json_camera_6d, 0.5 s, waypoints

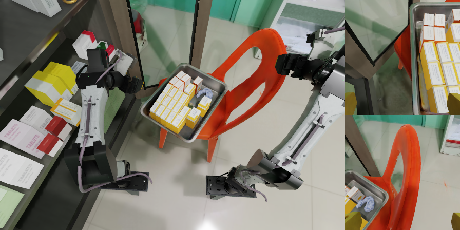R 385 -169 622, -1 -50 87, 100 4 4, 80. L -162 -151 796, 43 -24 87, 82 51 -27, 75. Camera 895, 2 -47 -88
{"right": {"position": [0.385, -0.169, 0.622], "rotation": [0.054, -0.867, -0.495, 0.998, 0.042, 0.036], "gripper": 0.080}, "left": {"position": [-0.162, -0.151, 0.796], "rotation": [0.375, -0.828, -0.416, 0.820, 0.506, -0.268], "gripper": 0.075}}

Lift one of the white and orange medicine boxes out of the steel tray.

{"right": {"position": [0.270, -0.183, 0.612], "rotation": [0.126, -0.874, -0.468, 0.984, 0.171, -0.054], "gripper": 0.072}, "left": {"position": [-0.105, -0.139, 0.802], "rotation": [0.451, -0.482, -0.751, 0.503, 0.833, -0.233], "gripper": 0.067}}
